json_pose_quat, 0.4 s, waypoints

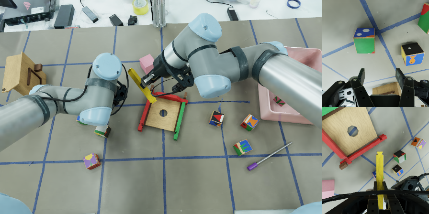R 543 53 191, 0 58 -81, -71 58 41, 14. L 565 272 96, 21 45 -87, -91 42 0, 65. Camera 177 -20 801, 41 3 -91, -2 -100 -4
{"right": {"position": [0.543, 0.053, 0.191], "rotation": [0.116, -0.364, 0.880, 0.281], "gripper": 0.014}, "left": {"position": [0.565, 0.272, 0.096], "rotation": [0.218, -0.522, 0.813, 0.139], "gripper": 0.065}}

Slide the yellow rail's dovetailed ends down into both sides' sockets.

{"right": {"position": [0.466, 0.037, 0.097], "rotation": [0.044, -0.508, 0.853, 0.110], "gripper": 0.000}}
